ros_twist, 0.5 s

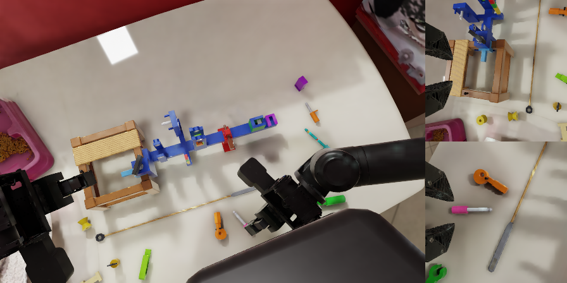R 128 -80 78, -8 24 -97, 39 -88 -26, 34. L 326 261 301, 25 -11 -96, -5 99 -12, 32. Camera 168 29 942, 23 -8 -97, -33 -94 0

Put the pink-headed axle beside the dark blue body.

right_twist: {linear: {x: -0.014, y: 0.009, z: -0.023}, angular: {x: -0.01, y: 0.02, z: -0.05}}
right_gripper: {position: 0.033}
left_twist: {linear: {x: -0.017, y: 0.060, z: 0.021}, angular: {x: -0.13, y: -0.08, z: 0.64}}
left_gripper: {position: 0.032}
